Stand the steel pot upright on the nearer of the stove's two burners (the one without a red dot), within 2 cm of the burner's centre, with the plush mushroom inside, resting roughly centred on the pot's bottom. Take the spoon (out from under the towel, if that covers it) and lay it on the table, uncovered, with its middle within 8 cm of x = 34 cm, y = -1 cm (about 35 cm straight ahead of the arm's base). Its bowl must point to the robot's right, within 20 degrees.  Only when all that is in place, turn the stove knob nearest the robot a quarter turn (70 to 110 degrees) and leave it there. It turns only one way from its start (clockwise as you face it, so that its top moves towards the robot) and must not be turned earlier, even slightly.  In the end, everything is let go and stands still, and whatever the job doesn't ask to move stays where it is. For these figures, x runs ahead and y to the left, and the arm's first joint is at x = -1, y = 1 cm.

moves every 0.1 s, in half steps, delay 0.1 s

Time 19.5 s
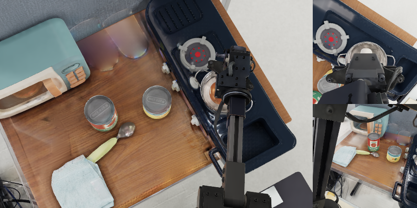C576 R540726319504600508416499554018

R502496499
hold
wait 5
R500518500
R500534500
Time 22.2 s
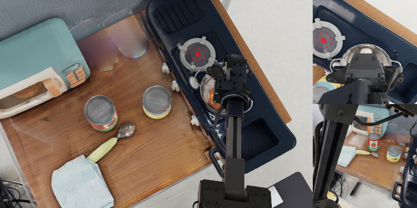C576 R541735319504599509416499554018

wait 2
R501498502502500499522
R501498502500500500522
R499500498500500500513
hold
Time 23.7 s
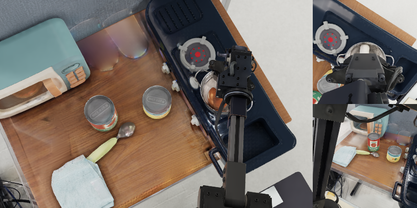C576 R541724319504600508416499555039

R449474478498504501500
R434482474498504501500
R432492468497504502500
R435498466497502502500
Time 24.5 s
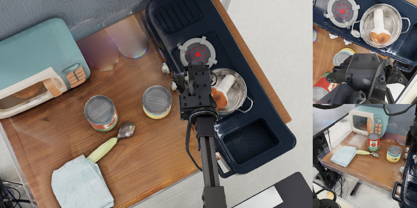C576 R520721308502600504423499563039

R440508462498502501500
R439508465500502503500
R438510464501502502500
R437510462500504500500
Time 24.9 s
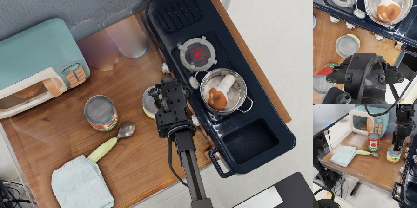C576 R509723301502600503426500567039

R439508461498502501500
R440508462500502503500
R438510464500504503500
R439510461498502501500
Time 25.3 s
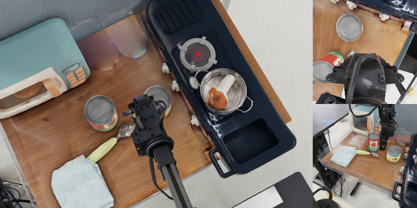C576 R498726294502600502429500571039

R438514464498502501500
R438518466500502503500
R437528472498502504500
R439534475497504502500
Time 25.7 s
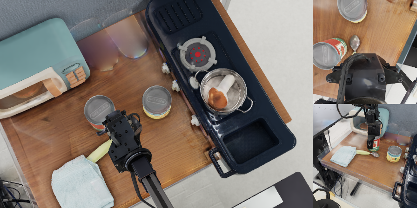C576 R487728288501600503432498573039

R448540484497504500500
R455536493497502500500
R465530496
R478518497
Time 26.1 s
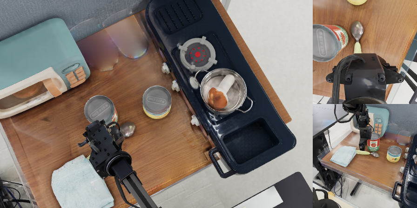C576 R478736285501600500434501575039

R482516499498502501500
R482516503
R482516503
R483514500500502503500
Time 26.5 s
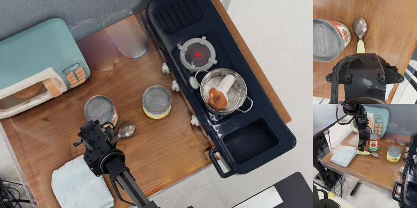C576 R476739285501600500435501576039

R483512500
R484512502
R485512503
R486510501498502501500
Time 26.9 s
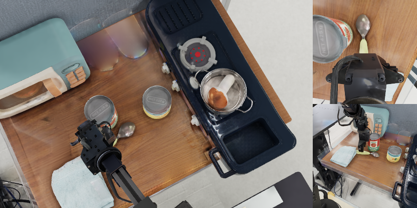C576 R474742286501600500436500577039

R490506497
R492502499
R493500498
R493500498
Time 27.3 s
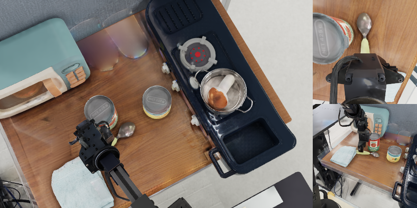C576 R473743286500600499437501577039

R493500498
R493500498
R496500498
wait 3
R502512499
R503522498
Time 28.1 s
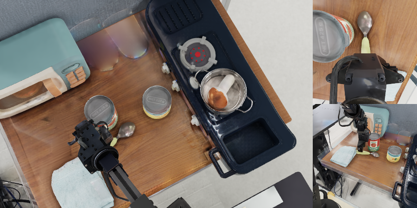C576 R472743286500600499437500577039

R505526496
R506522498
R506518498
R506518498
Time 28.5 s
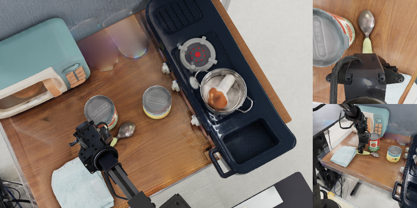C576 R472746287499600501437499577039

R508518497
R508518497
R507512500
R506508498
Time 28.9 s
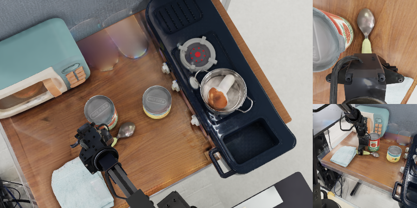C576 R472749286499600500437499577039

R504504499
R504502499
R504502499
R503502498
R503502498
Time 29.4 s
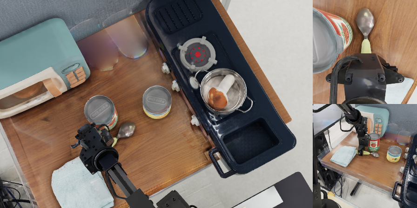C576 R472750286499600500437499577039

hold
hold
hold
hold
R501500502500500500462
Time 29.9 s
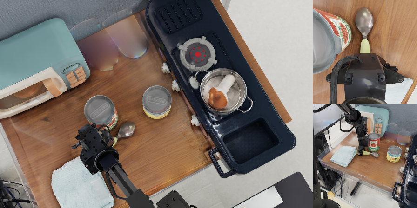C576 R472750286499600500437500577039

R500500500500500500462
R500502500500500500476
R501500502500500500481
R501500502500500500481
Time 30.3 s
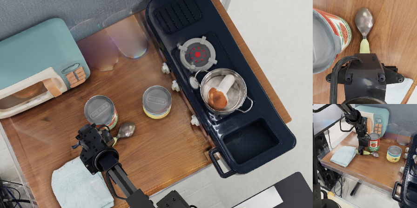C576 R472750286499600500437500577021

R500500500500500500481
R510492497500508500490
R522484496500516500490
R531486492500522500490
R537490493500526500490
R538488497503522500490
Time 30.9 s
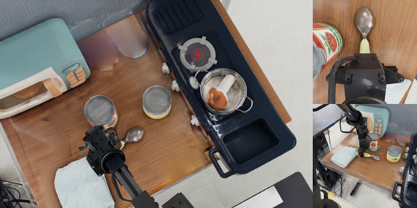C576 R477750284501600498445502583021

R535486504503514500490
R526488505501508502490
R528478514501506502490
R532466523
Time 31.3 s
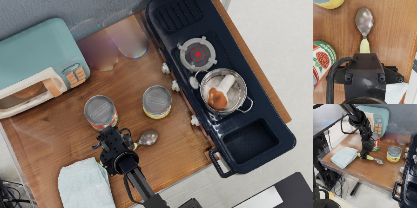C576 R484748284500600498453501588021

R521472519
R509486508
R500492503
R500494500
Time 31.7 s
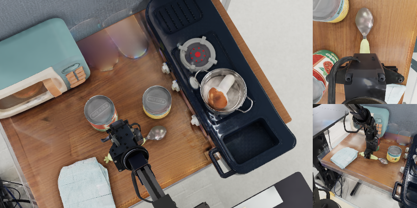C576 R488746286500600499455501589021

R500494500
R498494501
R498496501
hold
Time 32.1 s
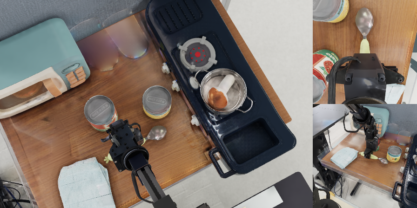C576 R488745286500600499455501589021

hold
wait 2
R504508505
R509518508
R510520510
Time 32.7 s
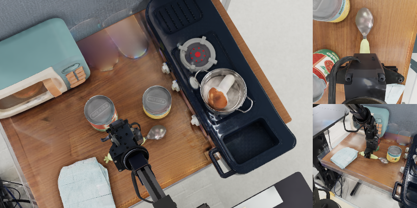C576 R488745286500600499454501589021

R511520512
R509520508
R506514505
R504514502
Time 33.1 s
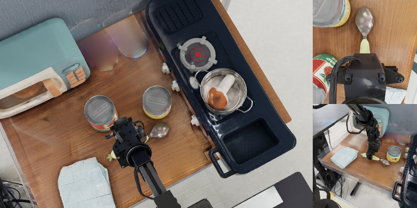C576 R489747288500600499454501589021

R504516499
R506520498
R504514499
R504510499
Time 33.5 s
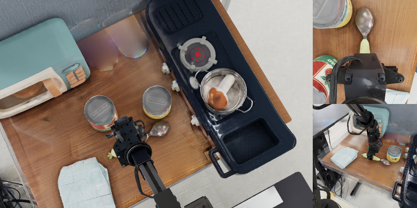C576 R489748289499600501454499589021

R504506499
R503506498
R503508498
R503506500
R503504500
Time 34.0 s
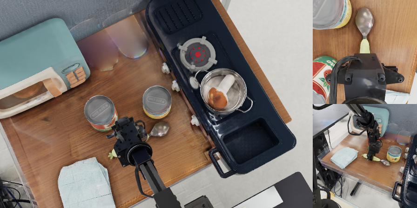C576 R490749289499600500454499589021

hold
hold
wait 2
R499500498500500500519
R500502500500500500519
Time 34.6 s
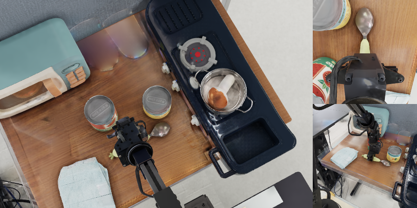C576 R490749289499600500454499589022

R500500500500500500514
hold
hold
hold
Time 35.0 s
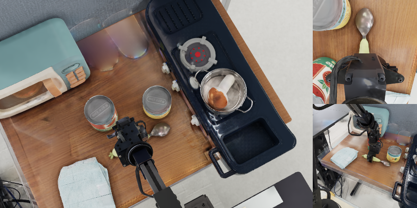C576 R490749289499600500454499589038

hold
R497466502
R496434505
R511434502498500497500
R524440502496500495500
R542458504488500491500
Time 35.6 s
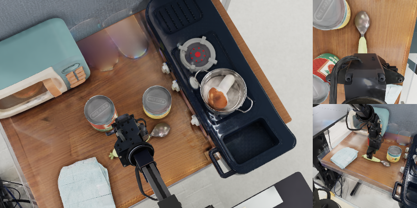C576 R491742287501600496454504589038

R555466514486500488500
R559476523488502487500
R559486526485502486500
R560488528485500486500
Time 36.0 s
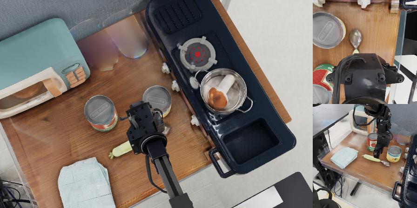C576 R501735290508599487454515588038

R562494526482500486500
R562496526482500486500
R556498526485502486500
R537500517488502491500
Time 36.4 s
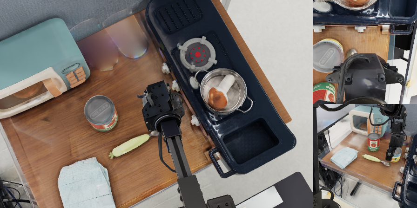C576 R513734295518595476455530585038

R528506514490500493500
R526508515490500493500
R526510515491502492500
R522508513492500493500
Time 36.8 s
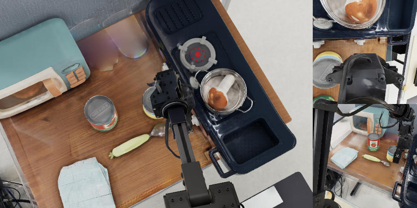C576 R519736298522593470457537582038

R513504508495500496500
R510506507
R509506508498500497500
R509508508
